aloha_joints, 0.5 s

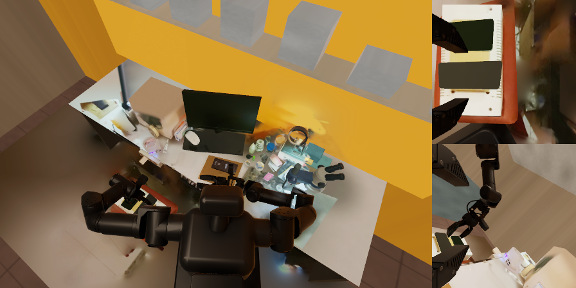R joints -38 -43 81 -108 -87 -3 22, 324 145 136, 9 100 1, 70 -6 -71, 108. L joints -25 84 -61 -96 58 49 -15, 272 506 -125, 0 1 -100, -48 -88 0, 89. Camera -182 -6 1334, 53 3 -85, 4 -100 -1
[-0.443, 1.460, -1.059, -1.672, 1.014, 0.854, -0.263, 0.83, -0.666, -0.745, 1.417, -1.887, -1.511, -0.056, 0.388, 1.00]

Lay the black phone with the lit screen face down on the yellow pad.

done
